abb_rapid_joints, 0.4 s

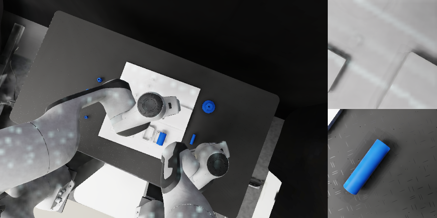R joints 16 13 -23 -157 24 168 -21, 370 -334 55, -1 0 -100, 59 -81 0, 11. L joints -15 25 -21 -122 13 145 -30, 464 -88 117, -1 -2 -100, 50 -87 1, 38. Camera 448 -132 910, 4 2 -100, 35 -94 0
T_ROB_R: MoveAbsJ [16.0,13.2,-22.9,-157.4,24.4,168.3,-21.1], vmax, fine, tool0;
T_ROB_R: g_MoveTo 11.0;
T_ROB_L: MoveAbsJ [-14.8,24.6,-21.2,-122.1,13.4,144.7,-29.5], vmax, fine, tool0;
T_ROB_L: g_MoveTo 37.8;

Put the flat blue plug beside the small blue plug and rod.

T_ROB_R: MoveAbsJ [3.5,16.9,-9.8,-159.1,31.9,174.6,-32.6], vmax, fine, tool0;
T_ROB_R: g_MoveTo 0.0;
T_ROB_L: MoveAbsJ [-24.0,33.5,-17.1,-108.7,14.5,140.3,-47.4], vmax, fine, tool0;
T_ROB_L: g_MoveTo 37.7;
